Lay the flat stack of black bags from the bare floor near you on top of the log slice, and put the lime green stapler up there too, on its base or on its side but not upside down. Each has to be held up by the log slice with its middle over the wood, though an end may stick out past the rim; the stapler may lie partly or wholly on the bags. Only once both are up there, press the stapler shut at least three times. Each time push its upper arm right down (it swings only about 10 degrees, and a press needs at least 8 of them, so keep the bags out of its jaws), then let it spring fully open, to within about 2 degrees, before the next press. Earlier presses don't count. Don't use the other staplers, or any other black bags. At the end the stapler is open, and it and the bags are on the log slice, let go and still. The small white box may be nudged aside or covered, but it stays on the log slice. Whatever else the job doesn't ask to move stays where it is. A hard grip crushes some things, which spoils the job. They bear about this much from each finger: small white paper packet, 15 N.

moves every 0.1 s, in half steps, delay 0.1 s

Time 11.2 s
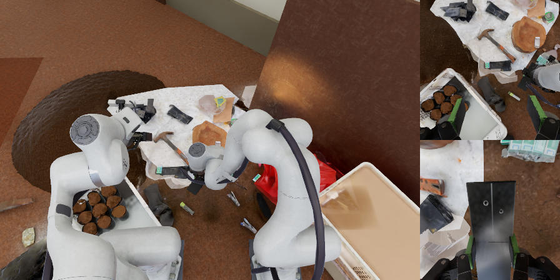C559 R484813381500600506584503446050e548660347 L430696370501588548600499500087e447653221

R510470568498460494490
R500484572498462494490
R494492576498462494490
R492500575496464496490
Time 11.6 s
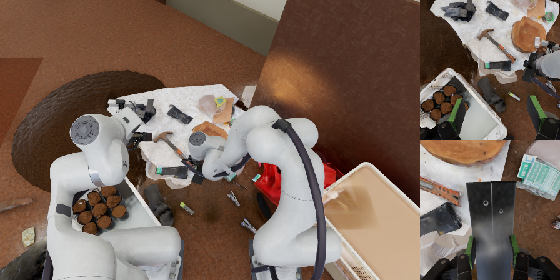C559 R485808393502600510594502465050e551658346 L430696370501588548600499500087e447653221

R491506579494462496490
R489508583492462498490
R489508579492464498490
R487508581492464498490
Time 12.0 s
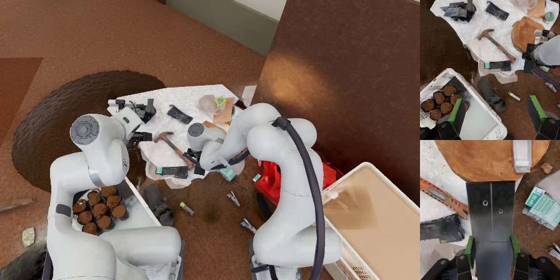C559 R485807406503599512599499484051e552663349 L430696370501588548600499500087e447653221

R487508583494462498490
R485506579494464498490
R485506581494462498490
R485506585494462498490
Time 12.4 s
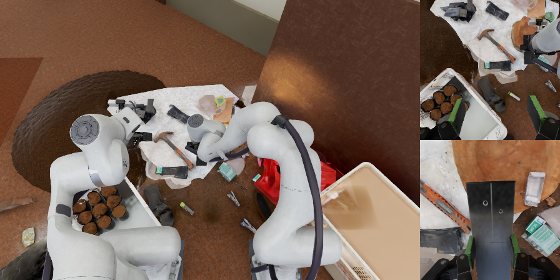C559 R484807419503599514600497502051e553669354 L430696370501588548600499500087e447653221

R487506581492464500490e499556526
R487514583492464500490e496564528
R487524585494462500490
R486528577494464498490
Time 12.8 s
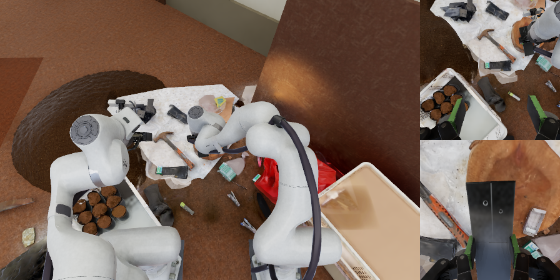C559 R483808433501599516598495520051e552676357 L430696370501588548600499500087e447653221

R486552563492472498490
R485566549492480500490
R486570539492486500490
R490566533492490500490
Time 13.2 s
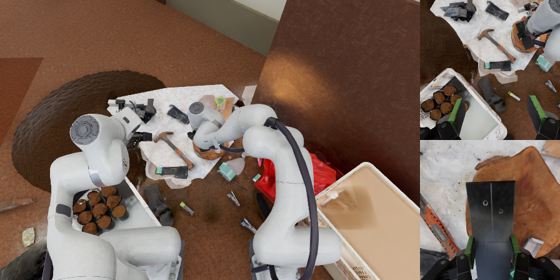C559 R482814442500599516594494533051e551686360 L430696370501588548600499500087e447653221

R493546524494492500490
R495532516494494500490
R497524510494494500490
R498516508494496500490
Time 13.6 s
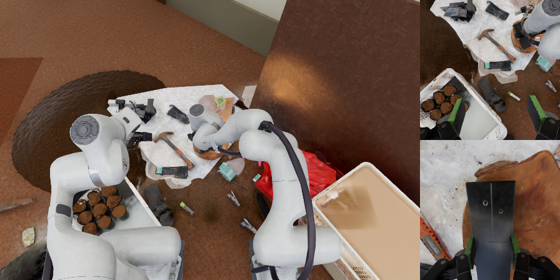C559 R481822445500599516594495535051e549695362 L430696370501588548600499500087e447653221

R500514506494496500490
R500514504494496500490
R500514502494496500490
R500514502494496500490
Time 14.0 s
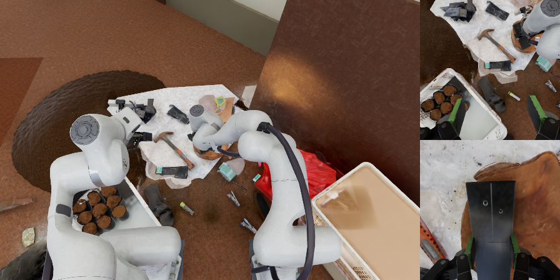C559 R481824446500599516594495535051e548697362 L430696370501588548600499500087e447653221

R500514502494496500490
R500514504494496500490
R498514504494496500490
R498516504494496500490
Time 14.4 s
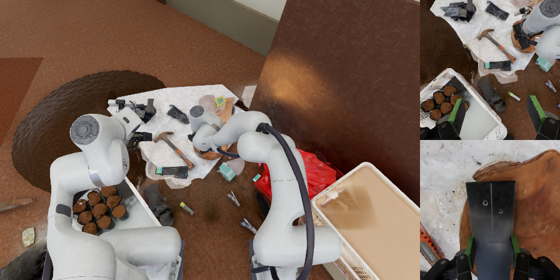C559 R481826446500599516594495535051e548699362 L430696370501588548600499500087e447653221

R498518504494496500490
R500516502494496500490
R500514502496496500490
R500514502496496500490
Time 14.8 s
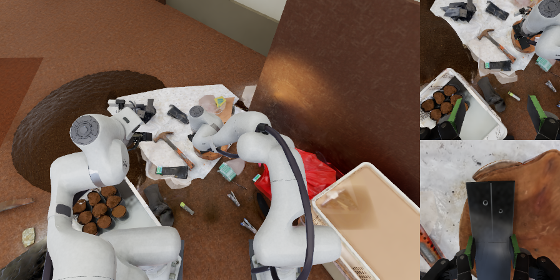C559 R481826446500599516593494535051e547699362 L430696370501588548600499500087e447653221

R500514502496496500490
R500514502494496500490
R500514502494496502490
R500514502494496502490
R500514502494496502490
R500506500494496502524
R500498498494496502524
R500472496494496502524
R500446492494496502518
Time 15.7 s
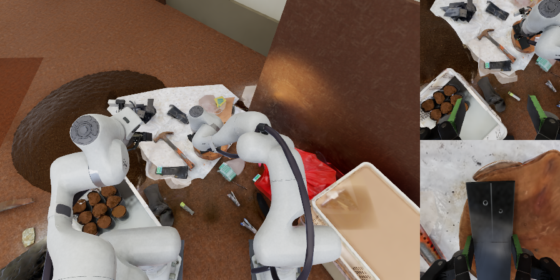C559 R481826446501599516593494535062e547699362 L430696370501588548600499500087e447653221

R498406468494492500506
R499372442492486500500
R503384408488482499500
R511406381486480497500
